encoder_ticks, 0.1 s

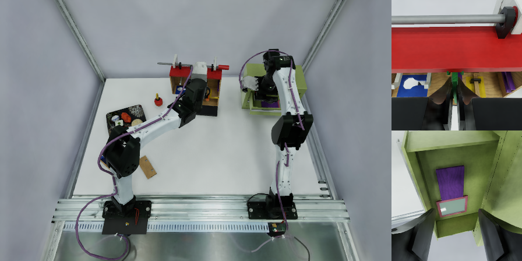R joints 2 130 139 -86 0 -84, 474 -325 184, 23 -1 -97, 97 -7 23, 63. L joints -43 109 89 7 -36 -8, 476 0 264, 98 -11 -17, -11 -99 0, 6. Camera -174 2 951, 51 1 -86, 1 -100 -1
2066,3529,3629,1068,2053,1091,63,1558,3292,3064,2122,1642,1957,6

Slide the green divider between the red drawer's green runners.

2066,3529,3629,1068,2053,1091,62,1558,3293,3062,2135,1641,1963,0
